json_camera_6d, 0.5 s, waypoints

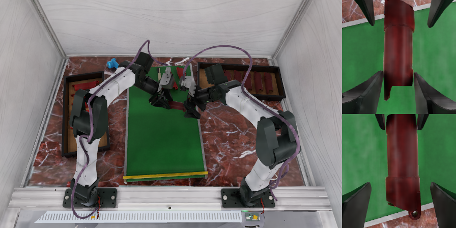R 70 -29 982, -75 19 64, 22 -83 51, 74. L -6 -48 985, 84 44 31, -24 82 -52, 36. Camera 952, 1 -51 -86
{"right": {"position": [0.070, -0.029, 0.982], "rotation": [-0.624, -0.519, -0.584, 0.222, -0.834, 0.505], "gripper": 0.074}, "left": {"position": [-0.006, -0.048, 0.985], "rotation": [0.486, -0.365, -0.794, -0.235, 0.821, -0.521], "gripper": 0.036}}

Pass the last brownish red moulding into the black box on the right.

{"right": {"position": [0.070, -0.027, 0.980], "rotation": [-0.625, -0.520, -0.582, 0.213, -0.831, 0.513], "gripper": 0.016}, "left": {"position": [-0.006, -0.048, 0.984], "rotation": [0.486, -0.369, -0.792, -0.236, 0.817, -0.526], "gripper": 0.016}}
